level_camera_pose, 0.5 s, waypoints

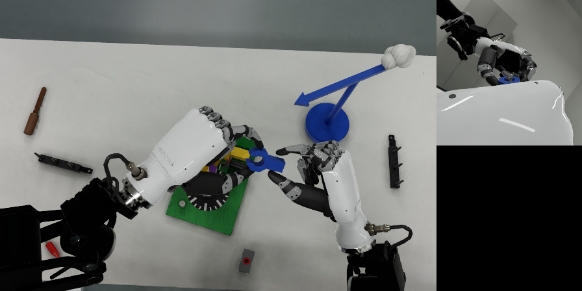R 81 622 166, -95 -24 19, 30 -59 75, 26, tips -42 130 183, -42 176 195, -48 131 147, -67 136 137, -87 143 129. L 53 614 172, 92 40 -3, 29 -61 74, 31, tips 18 108 196, 16 174 200, 28 130 154, 49 134 148, 71 139 144. Camera 956, 0 96 30, 100 0 0
R520655292405476519530441575026t500500500i500500500m500500500r500500500l500500500 L513653293592540497529439574031t500500500i500500500m500500500r500500500l500500500

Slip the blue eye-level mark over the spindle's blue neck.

R520655292405475519530441575029t500501500i500499500 L513654293592540496530439573000
